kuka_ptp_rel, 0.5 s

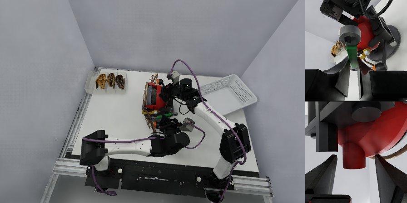R joints 32 103 83 -4 -14 -5, 434 9 221, 62 68 -40, -73 68 2, 69. L joints -77 92 65 -1 -75 19, 246 -1 253, 99 0 -12, -9 -69 -71, 15. Camera -130 46 985, 53 3 -84, 9 -100 2

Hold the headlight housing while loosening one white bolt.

R: PTP_REL {A1 -5.31, A2 4.81, A3 9.20, A4 -8.90, A5 -21.11, A6 -11.30}
R: GRIP(68.6)
L: GRIP(0.0)
